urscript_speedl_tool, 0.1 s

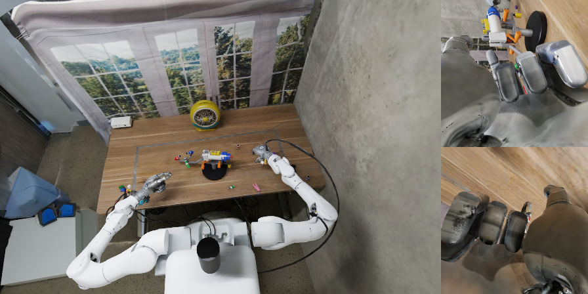R 210 1306 764, -5 99 13, 14 14 -98, 29, tips -37 -146 238, -35 -184 238, -11 -149 138, 8 -150 135, 27 -154 126. L -303 1184 577, 97 -22 15, 6 74 67, 26, tips -53 149 232, -51 183 232, -27 152 133, -6 155 129, 17 164 122. Camera 1406, -1 84 55, 100 1 0

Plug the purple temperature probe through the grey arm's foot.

speedl(in_tool([0.116, -0.034, 0.028, -0.01, 0.59, -0.34]), a=5) # right
rq_move(170) # right
set_thumb([0.000, 0.000, 0.000]) # right
set_index([0.000, 0.000, 0.000]) # right
set_middle([0.000, 0.000, 0.000]) # right
set_ring([0.000, 0.000, 0.000]) # right
set_little([0.000, 0.000, 0.000]) # right
speedl(in_tool([0.000, 0.000, 0.000, 0.00, 0.00, 0.00]), a=5) # left
rq_move(179) # left
set_thumb([0.000, 0.000, 0.000]) # left
set_index([0.000, 0.000, 0.000]) # left
set_middle([0.000, 0.000, 0.000]) # left
set_ring([0.000, 0.000, 0.000]) # left
set_little([0.000, 0.000, 0.000]) # left
